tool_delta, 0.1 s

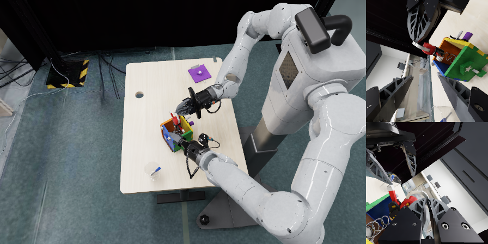R -30 841 541, -86 0 -51, -30 -81 50, 5. L -38 877 435, -66 34 67, 47 88 2, 59. Camera 1071, 0 86 50, 100 0 0

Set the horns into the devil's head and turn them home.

R503500499500500485495 L500500500500500500501
